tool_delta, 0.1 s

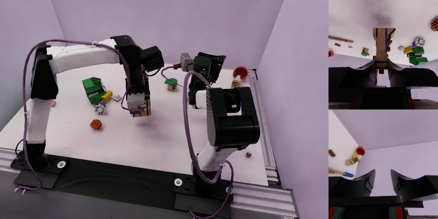R 222 469 726, 39 0 92, 11 -99 -5, 50. L -95 558 650, 5 98 18, -99 7 -9, 31. Camera 727, 0 71 70, 100 0 0

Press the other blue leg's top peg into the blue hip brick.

R502496500502502499499 L498516514490492505488
